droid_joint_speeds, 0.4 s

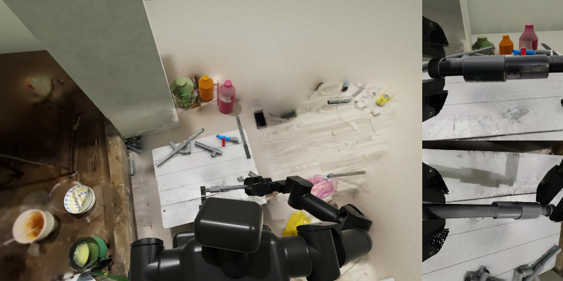R joints -10 -51 53 -92 7 2 29, 315 -150 142, 21 58 -79, 97 0 25, 20. L joints 0 18 -72 -84 -38 61 26, 314 82 135, 88 1 -47, -47 3 -88, 27. Camera 57 43 1509, 37 -2 -93, -9 -100 -1

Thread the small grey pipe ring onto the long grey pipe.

[0.00, 0.00, 0.00, 0.00, 0.00, 0.00, 0.00, 1.00, 0.04, -0.11, 0.06, 0.17, 0.02, -0.12, 0.25, 0.72]
